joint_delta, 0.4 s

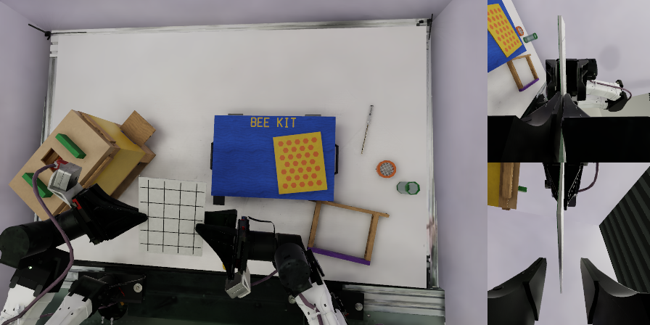R joints 31 70 25 64 -56 -95, 232 -37 291, 6 98 18, -36 -15 92, 40. L joints -15 60 41 21 51 -70, 251 85 315, 43 -90 1, -34 -15 93, 3. Camera 327 -194 896, 5 13 -99, 4 -99 -13

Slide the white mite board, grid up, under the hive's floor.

R500500500497501500494 L500500500500500500497
